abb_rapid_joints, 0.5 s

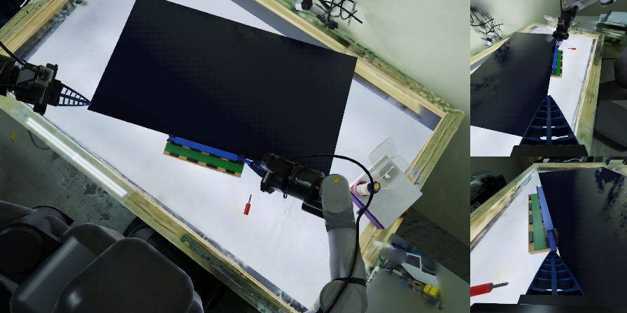R joints -87 -56 94 -68 16 -59 -10, 428 -36 25, -13 81 -57, 99 16 0, 0. L joints 78 89 69 -91 -13 -80 5, 271 396 186, 41 -75 -53, -88 -48 1, 0. Camera 249 -66 927, 18 9 -98, 60 -80 4
T_ROB_R: MoveAbsJ [-86.7,-56.4,94.0,-68.1,16.4,-59.3,-9.8], vmax, fine, tool0;
T_ROB_R: g_MoveTo 0.0;
T_ROB_L: MoveAbsJ [77.7,89.2,69.1,-90.6,-13.5,-79.8,5.3], vmax, fine, tool0;
T_ROB_L: g_MoveTo 0.0;

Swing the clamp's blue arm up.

T_ROB_R: MoveAbsJ [-94.3,-58.7,93.4,-71.6,16.0,-62.2,-2.9], vmax, fine, tool0;
